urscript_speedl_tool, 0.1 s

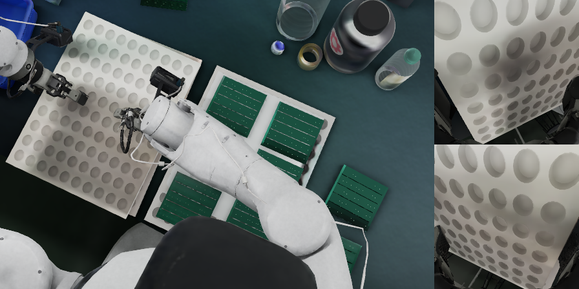R -175 1211 232, -38 91 19, 82 42 -39, 120. L -348 1211 307, 39 90 -18, 82 -43 -38, 120. Camera 1255, 0 99 15, 100 0 0

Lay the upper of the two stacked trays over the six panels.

speedl(in_tool([-0.005, -0.018, -0.046, 0.02, -0.04, 0.06]), a=5) # right
rq_move(0) # right
speedl(in_tool([-0.009, 0.024, -0.046, 0.00, 0.00, 0.00]), a=5) # left
rq_move(0) # left
